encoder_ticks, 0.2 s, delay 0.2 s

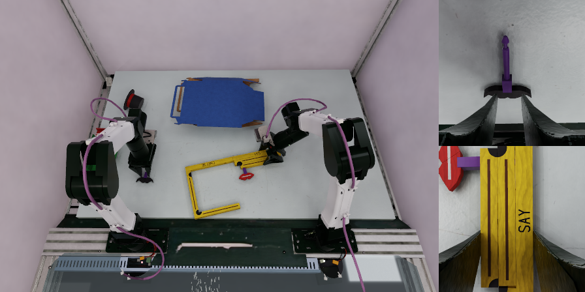R joints 12 114 70 -47 -52 -90, 310 -129 20, -18 76 -62, 98 21 -2, 55. L joints 0 97 59 -52 0 4, 243 312 30, -3 0 -100, -7 -100 0, 27. Camera -163 11 941, 49 3 -87, 0 -100 -3
2182,3347,2839,1518,1459,1020,55,2048,3156,2716,1454,2047,2098,27

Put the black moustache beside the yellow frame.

2182,3347,2839,1518,1459,1020,14,2048,3156,2711,1467,2047,2098,28
